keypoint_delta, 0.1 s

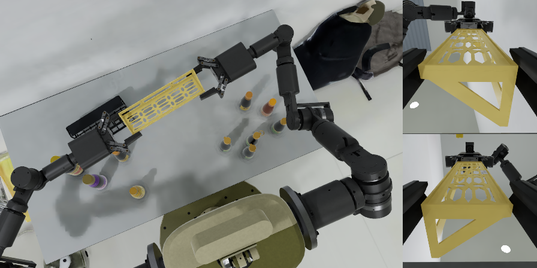R -18 1178 367, -85 0 -52, 52 2 -85, 69. L -204 1177 252, 85 -2 53, -53 -1 85, 69. Camera 1503, 0 98 18, 100 0 0

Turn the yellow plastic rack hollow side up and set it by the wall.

R500493499509511485490487516 L500492500510512484490490516
